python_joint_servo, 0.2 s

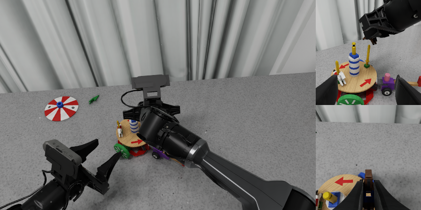R joints 44 103 -98 -37 53 52, 424 -48 166, 76 6 -65, 5 -100 -3, 11. L joints -37 66 -35 11 -18 -11, 292 71 170, 76 -63 -17, -64 -77 0, 61. Camera 2 -30 654, 66 -7 -75, -10 -99 0
right.servo_j([0.766, 1.796, -1.710, -0.637, 0.932, 0.910])
right.gripper.move(0.011)
left.servo_j([-0.645, 1.152, -0.617, 0.190, -0.321, -0.197])
left.gripper.move(0.061)

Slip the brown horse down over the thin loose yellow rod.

right.servo_j([0.772, 1.788, -1.655, -0.682, 0.890, 0.963])
right.gripper.move(0.000)
